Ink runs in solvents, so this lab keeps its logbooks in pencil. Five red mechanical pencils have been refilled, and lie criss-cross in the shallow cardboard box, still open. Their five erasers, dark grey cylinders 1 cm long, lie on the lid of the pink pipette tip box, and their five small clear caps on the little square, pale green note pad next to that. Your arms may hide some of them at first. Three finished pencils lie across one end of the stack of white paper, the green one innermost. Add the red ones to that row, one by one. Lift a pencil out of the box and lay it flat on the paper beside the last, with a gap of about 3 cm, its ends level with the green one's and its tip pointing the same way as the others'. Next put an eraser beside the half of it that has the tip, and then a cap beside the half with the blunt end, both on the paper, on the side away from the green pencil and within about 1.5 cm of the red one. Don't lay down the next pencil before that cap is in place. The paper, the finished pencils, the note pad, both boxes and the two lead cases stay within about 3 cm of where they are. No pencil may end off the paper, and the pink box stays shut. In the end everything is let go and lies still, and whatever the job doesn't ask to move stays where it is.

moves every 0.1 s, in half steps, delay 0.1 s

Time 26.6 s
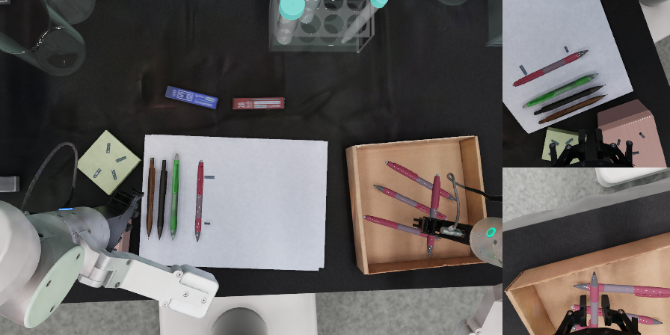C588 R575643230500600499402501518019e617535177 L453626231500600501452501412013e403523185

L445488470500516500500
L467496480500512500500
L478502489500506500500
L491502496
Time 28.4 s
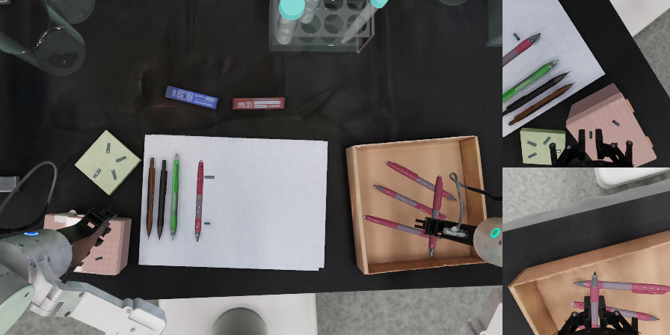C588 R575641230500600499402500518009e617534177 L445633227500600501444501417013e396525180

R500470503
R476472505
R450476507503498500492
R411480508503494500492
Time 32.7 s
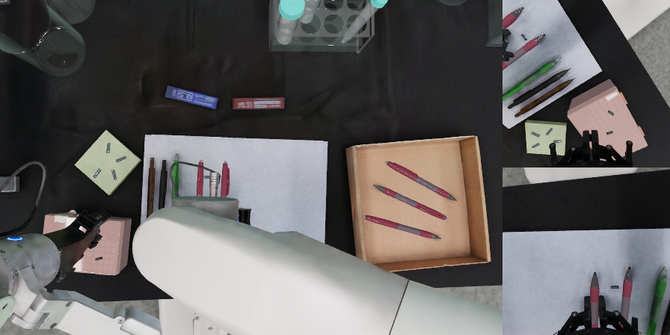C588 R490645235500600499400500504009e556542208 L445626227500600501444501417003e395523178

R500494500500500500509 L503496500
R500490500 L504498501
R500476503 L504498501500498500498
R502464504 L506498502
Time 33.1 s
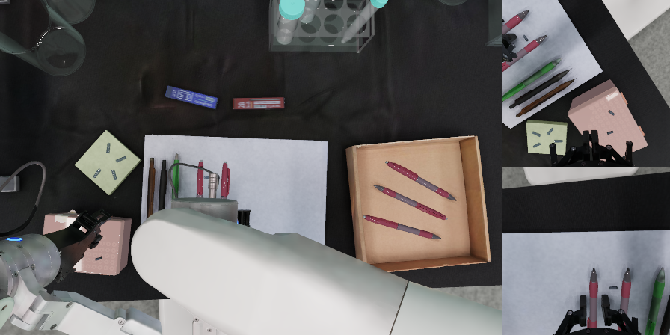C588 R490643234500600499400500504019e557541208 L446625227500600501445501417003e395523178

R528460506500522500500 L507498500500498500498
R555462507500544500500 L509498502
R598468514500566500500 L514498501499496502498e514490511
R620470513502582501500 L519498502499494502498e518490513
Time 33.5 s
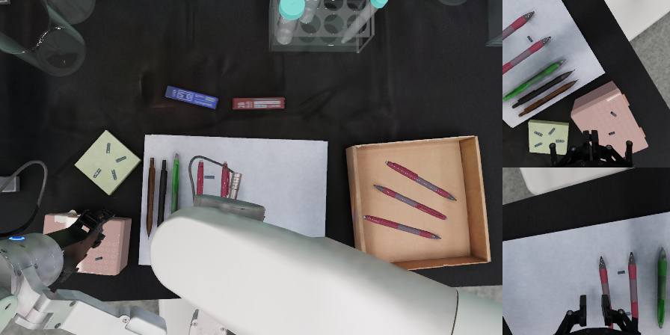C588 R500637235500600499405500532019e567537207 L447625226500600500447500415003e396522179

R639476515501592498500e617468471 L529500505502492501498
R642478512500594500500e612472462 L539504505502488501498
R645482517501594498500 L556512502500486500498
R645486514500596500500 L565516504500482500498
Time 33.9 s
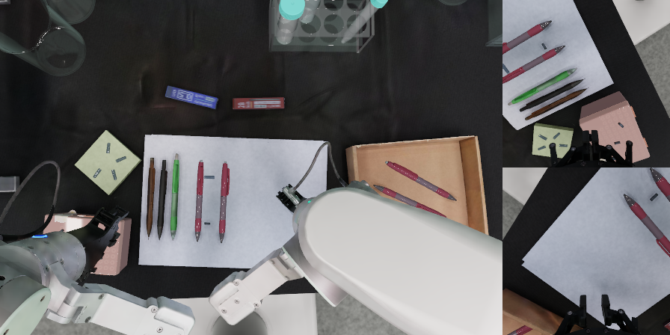C588 R527633237500600499446501584019e588534201 L455625228500600501455501411003e402523184

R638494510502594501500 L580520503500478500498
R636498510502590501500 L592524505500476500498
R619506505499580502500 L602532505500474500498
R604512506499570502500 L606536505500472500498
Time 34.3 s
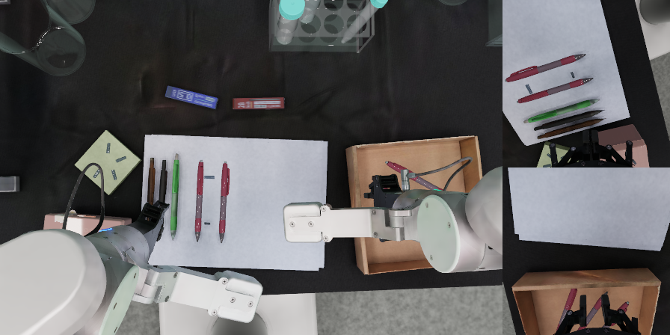C588 R554633239500600500507500600019e604536190 L472629229499600501473501404002e413528191

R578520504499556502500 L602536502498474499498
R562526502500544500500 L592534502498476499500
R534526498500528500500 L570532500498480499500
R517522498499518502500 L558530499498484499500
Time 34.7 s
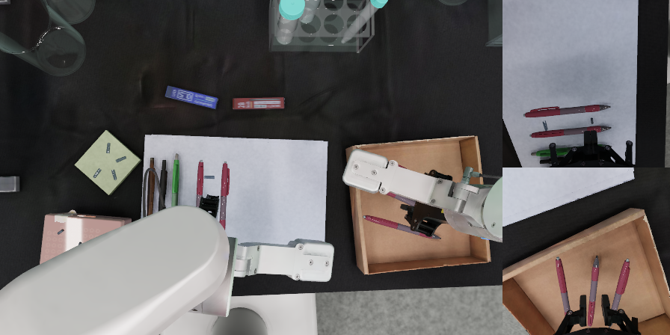C588 R565637240500600500536500593019e611540185 L487635230499600501489501401000e424536197

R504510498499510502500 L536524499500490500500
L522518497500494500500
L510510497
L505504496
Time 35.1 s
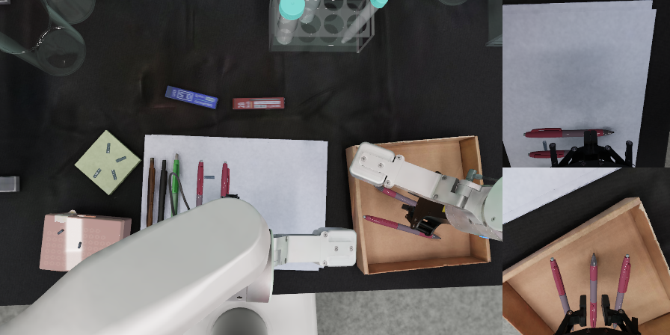C588 R566639240500600500542500591019e611542184 L494639230499600501496501400000e430541198

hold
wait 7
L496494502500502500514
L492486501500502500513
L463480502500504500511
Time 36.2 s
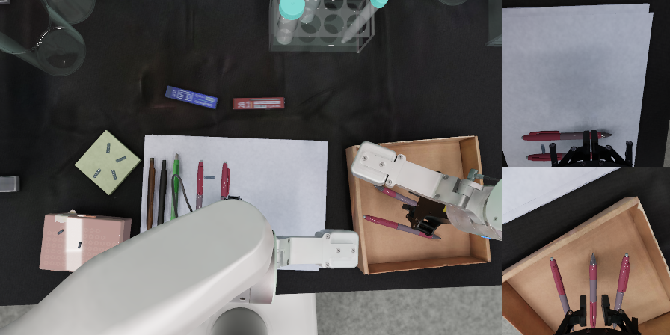C588 R566639240499600500542500591019e611542184 L494638230499600500495500400011e428540198

L439480504500506500500
L425488506502506501500
L424494505502506501500
L435504503
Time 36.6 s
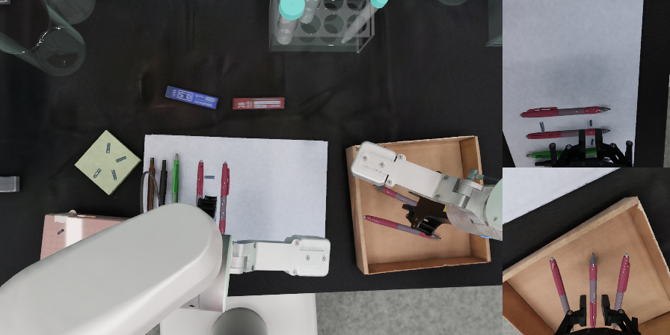C588 R566639240499600500542500591019e611542184 L482636230500600501490501401013e421537196

L448508503500502500500
L467510500e485488494
L479510501500502500500e495490496
L489504504
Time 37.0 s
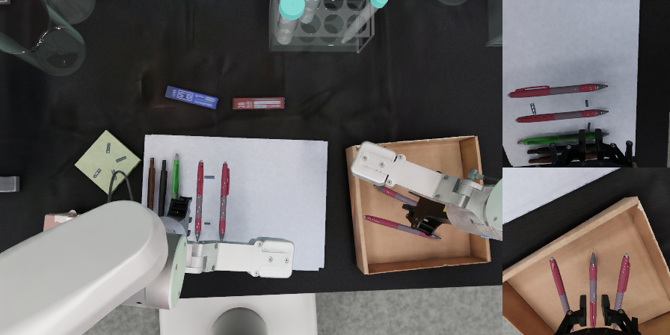C588 R566639240499600500542500591019e611542184 L475638230500600500489500401013e416535194

L495500504
L496498505
L496498505
L498498503
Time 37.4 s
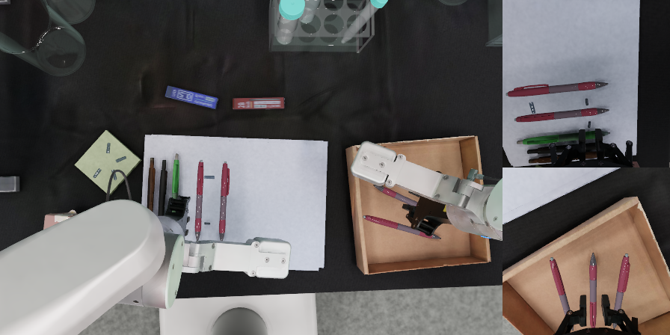C588 R566639240499600500542500591019e611542184 L474638230500600500488500401013e416534194

hold
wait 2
L498510499500502500500
L500518497500506500500
L501528496500506500500
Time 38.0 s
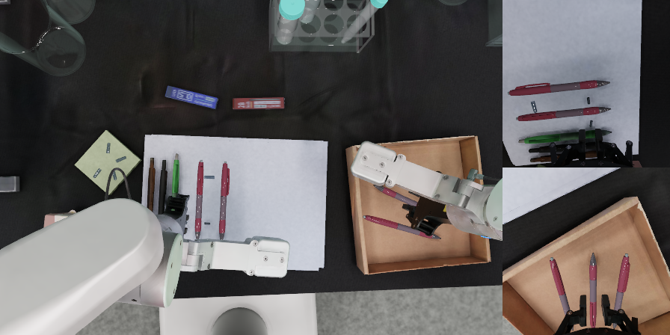C588 R566639240499600500542500591019e611542184 L474639230500600501487501401013e416535194

L504532495
L504530495
L502526497
L502518497
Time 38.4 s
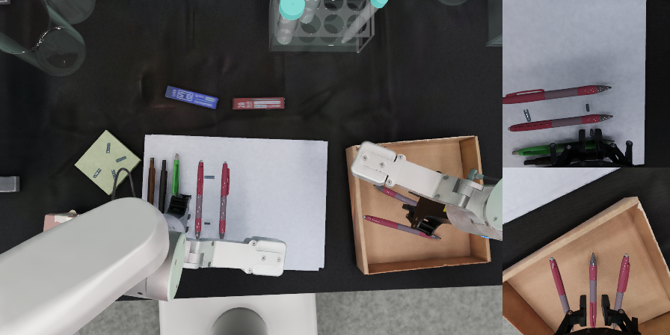C588 R566639240499600500542500591019e611542184 L474644230500600501485501401013e416537194

L504512495
L502506497
L502504497
L502504497
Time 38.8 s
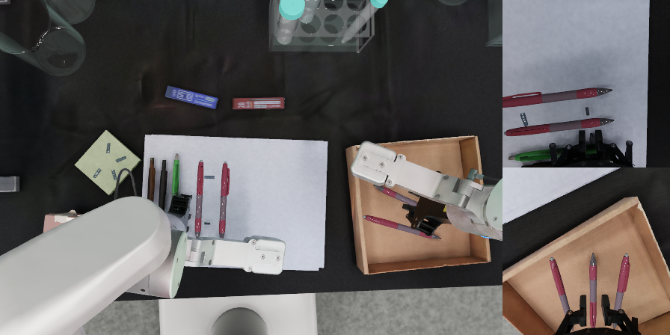C588 R566639240499600500542500591019e611542184 L474645230500600501485501401013e417539194

L502504497
L502504497
L502502497
L502502497
L502504497
L502504497499502502487
L502506497499502502487
L502504497500502500494
hold
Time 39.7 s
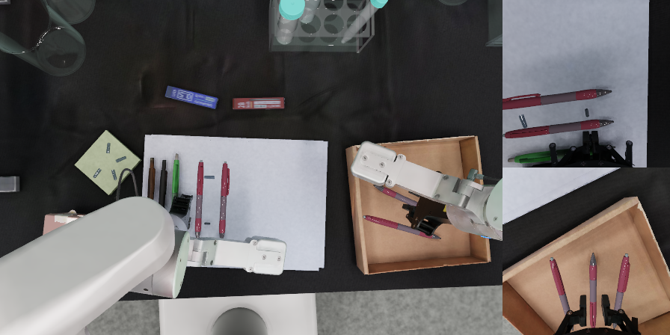C588 R566639240499600500542500591019e611542184 L474646230499600501484501401003e417539195

L501498498
L501492498
L501482498
L500474500
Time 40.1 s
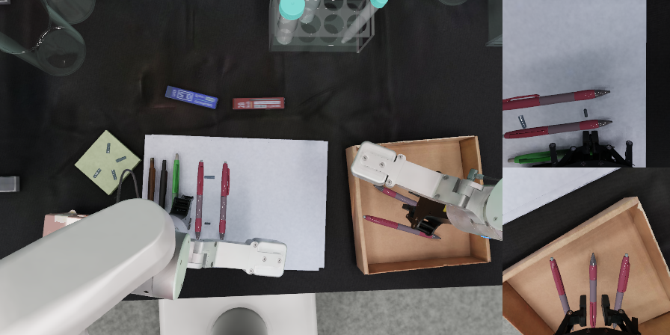C588 R566639240499600500542500591019e611542184 L474645230499600501484501401003e417538195

L520464503500494500498
L542458501500490500498
L569466502501490498498
L581478499501490498498
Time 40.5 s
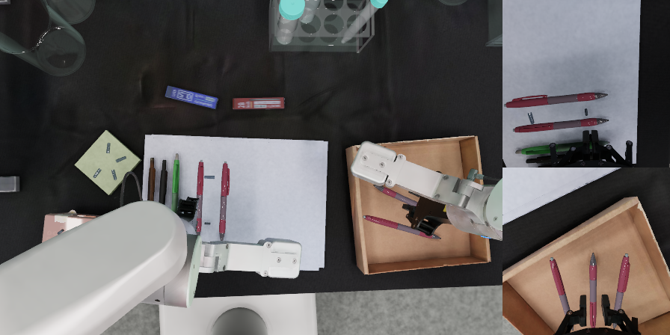C588 R566639240499600500542500591019e611542184 L479639229499600500489500401003e420536195

L574494498501492498498
L561504496500494500498
L537510498
L524512498500498500498
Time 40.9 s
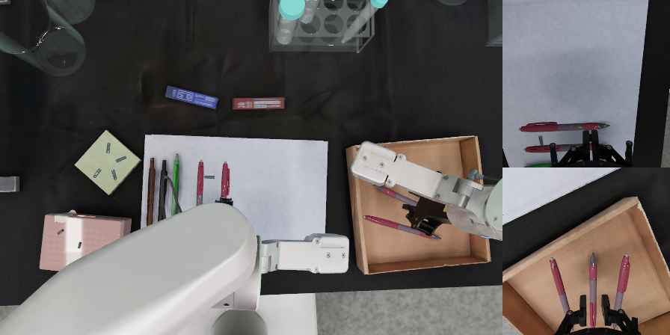C588 R566639240499600500542500591019e611542184 L492638229499600500495500400003e428539198

L507508500
L504502498
hold
hold
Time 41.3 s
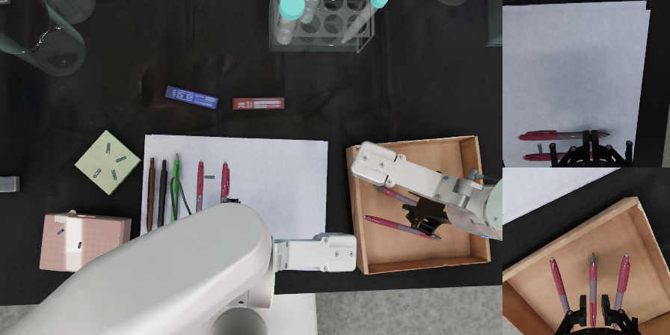C588 R566639240499600500542500591019e611542184 L494639229499600500495500400003e430540198

L503506500
L506514499
L504522498
L503526500
L498524499
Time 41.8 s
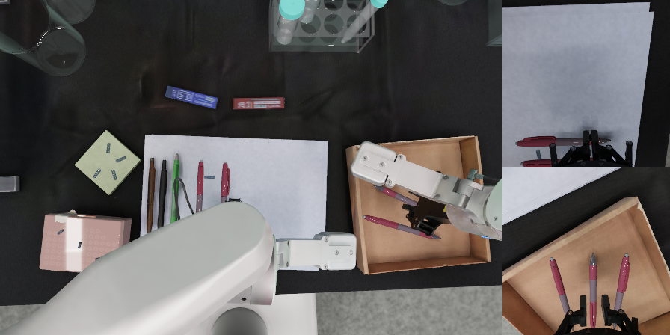C588 R566639240499600500542500591019e611542184 L494643229499600500496500400003e431542198

L497518500
L497512500
L500508500e506490502
Le506488502
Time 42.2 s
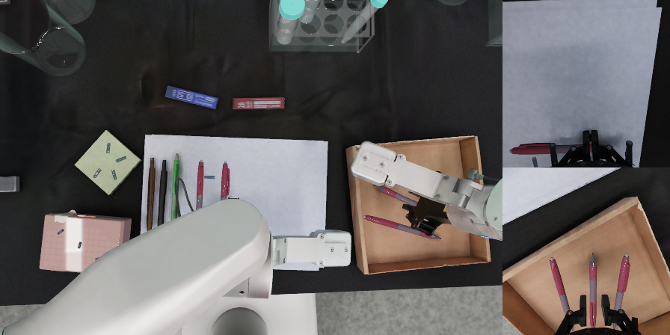C588 R566639240499600500542500591019e611542184 L494646228500600500496500400003e431544198

L499498504
L499498504
L499498504
hold
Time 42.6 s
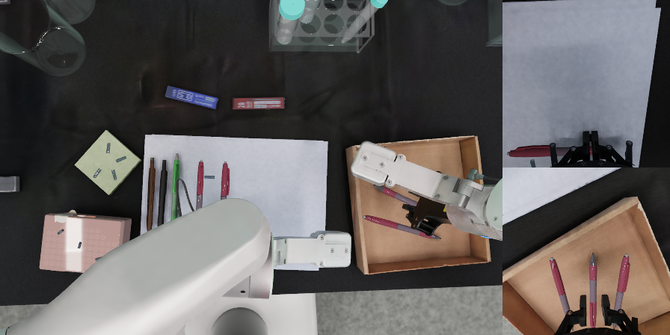C588 R566639240499600500542500591019e611542184 L494646229499600500496500400003e432543198

hold
L500498500501498498514
L500498500500498500511
L500494497500500500508
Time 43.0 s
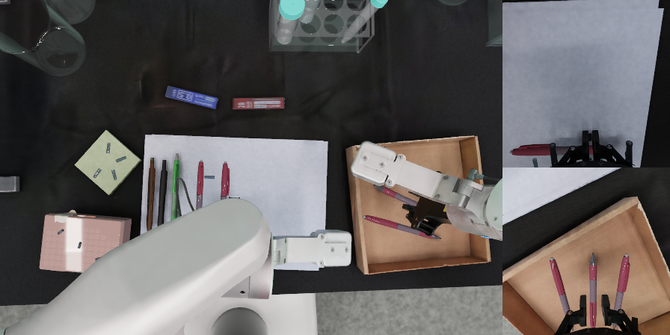C588 R566639240499600500542500591019e611542184 L494645229500600501496501400012e432543198

L500490500
L500478500
L499466502
L476458512500520500500e490442497
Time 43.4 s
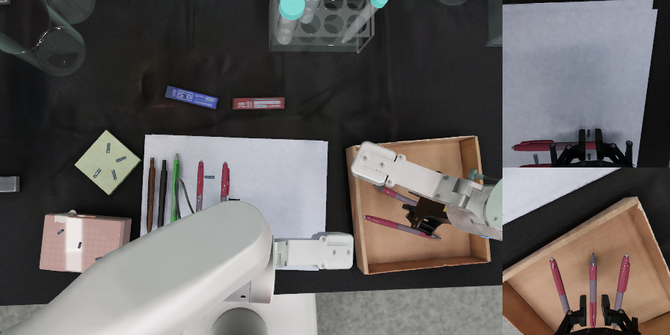C588 R566639240499600500542500591019e611542184 L494643229499600501495501400013e431540198

L451456521500540500500e480426493
L403462545503562502500
L380472552502578501500
L362484556502580501500
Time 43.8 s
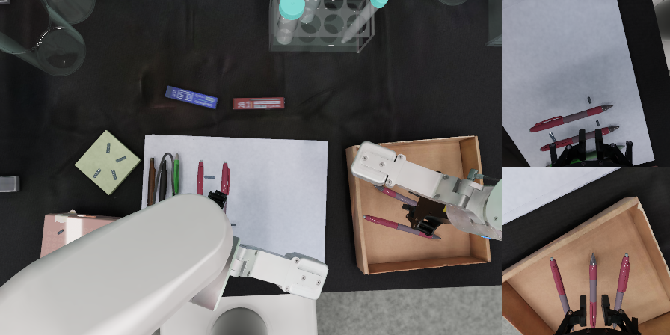C588 R566639240499600500542500591019e611542184 L480635235500600500451500413013e425528196

L362492556502580501500
L375500549502572501500
L392504543500562500500e446526482
L416508534500548500500e455536486
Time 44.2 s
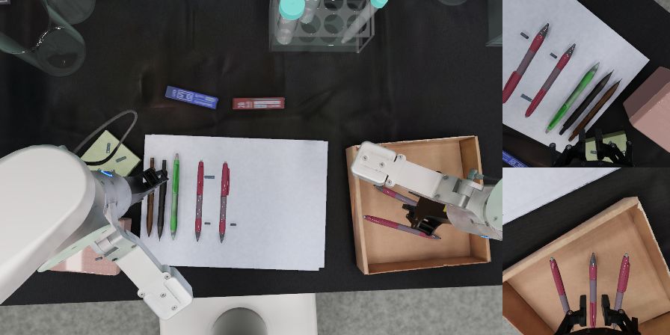C588 R566639240499600500542500591019e611542184 L455634245499600501412500453013e416525192

L437514523498536499500
L466514512500526497500
L478514509500514497500
L492512501e490520497
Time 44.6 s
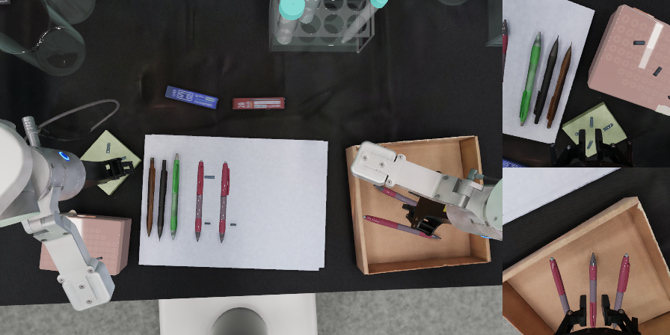C588 R566639240499600500542500591019e611542184 L446636249500600501404500472013e411529191

L497506498e491516498
L502502497
hold
hold
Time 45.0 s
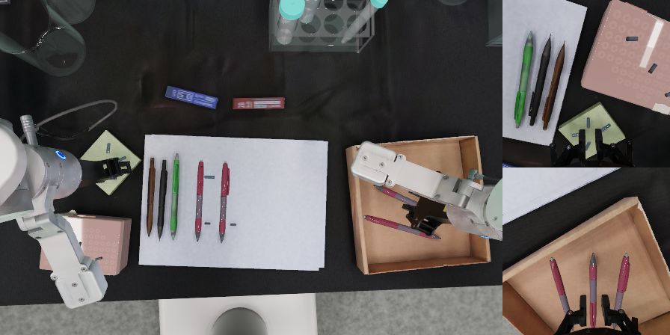C588 R566639240499600500542500591019e611542184 L445637249500600501404500472013e410531191

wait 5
R503510500 L503510500
R506518499 L503520500
R505526496 L502528501499502502500
R502530497 L502530501
R501528498 L500526500
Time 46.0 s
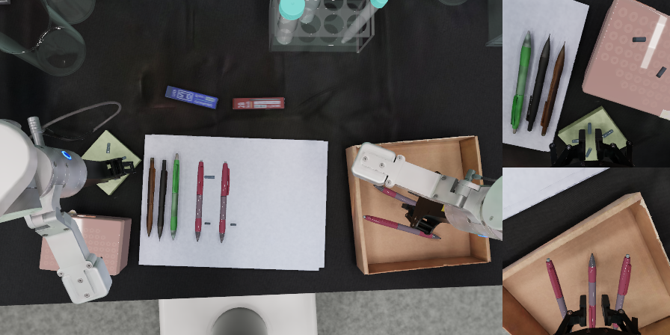C588 R568643240499600500543500591019e611543184 L445641249501600501404501473013e411534191

R498524499 L498522499e497522500
R497516500 L500516500e496518499
R496510499 L501510498
R497506500e495490506
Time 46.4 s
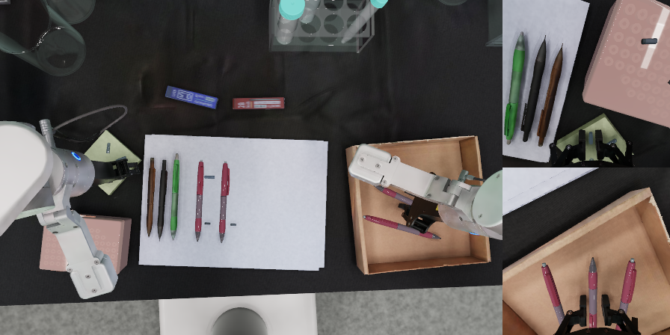C588 R568646240499600500543500590019e611545184 L445644249500600500404500473013e411537192

R497504500e496490505
hold
hold
hold
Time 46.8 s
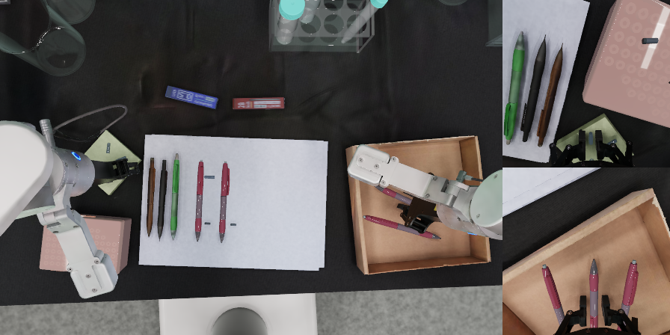C588 R568646240499600500542500591019e610544185 L445644249500600500404500473013e411537192

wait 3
R500502500
R500504500
R500504500
hold
hold
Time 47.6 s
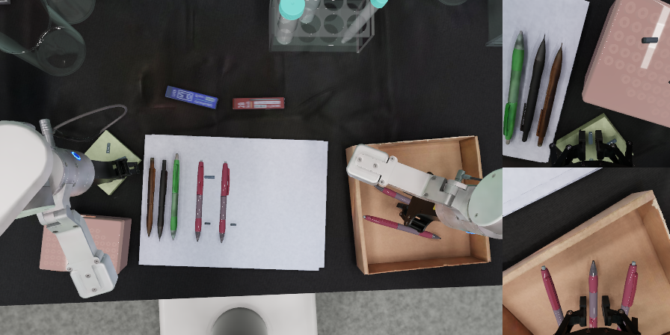C588 R567646240499600500542500591019e610544185 L445645249500600500404500473013e411537192

hold
R500502500500500500480 L500504500500500500487
R500502500500500500480 L500506500500500500487
R500500497500500500490 L503504500501500498495
R498500499500500500492 L504502498
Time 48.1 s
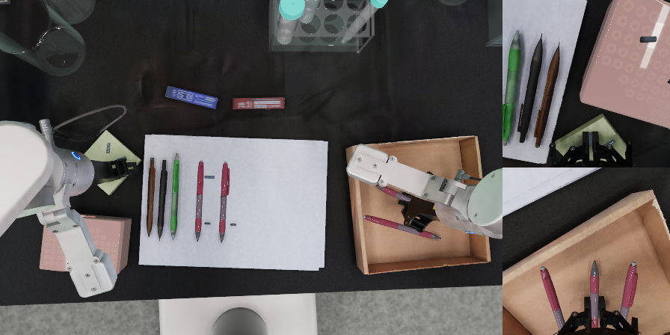C588 R567647240499600500542500591009e610544185 L445645249500600501404500473004e411537192

R498492499500500500492 L504496498
R501486498500500500492 L504492498
R500474500 L504482498
R503464502e504470498 L502472501
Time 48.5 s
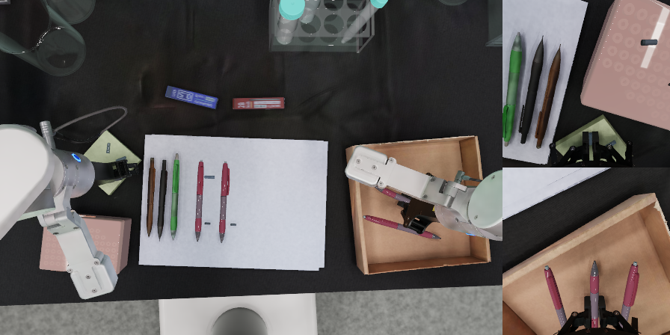C588 R567645239499600500542500591009e610543185 L445645248500600501404500473004e411537192

R502456504e504464498 L526464505500482500497
R506450509 L552462504500462500497
R502464507502478501492 L593466503501444498497
R502478504502458501492 L614470501501432498497
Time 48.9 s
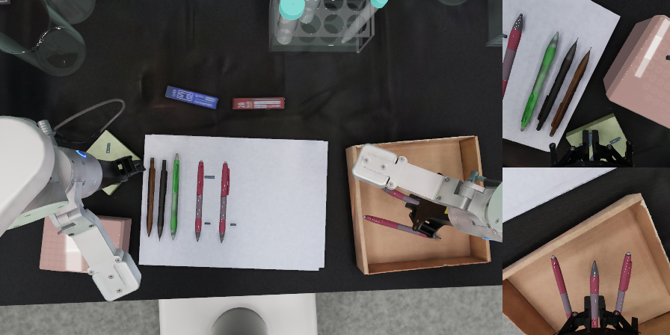C588 R567638239499600500536501593009e611537184 L453639248499600500415500448004e415535193

R500482503501436498492 L632478498501426498497
R494478505501420498492 L636486496501422498497
R492478504501412498492 L635494494501424498497
R492478504500410500492 L632498495501426498497
